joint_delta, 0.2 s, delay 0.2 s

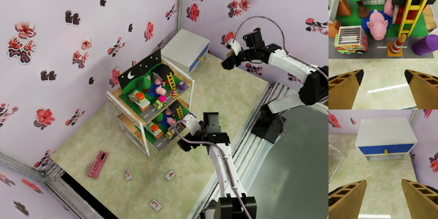R joints -24 68 55 -31 -18 -17, 333 -396 201, 74 0 -67, 0 -100 0, 69. L joints -54 81 63 -41 -24 -35, 264 72 163, 60 -11 -79, -18 -98 0, 86. Camera 119 448 1024, 31 -42 -86, -81 -59 0

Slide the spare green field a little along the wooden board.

R500500500500500500501 L522528518516508515500
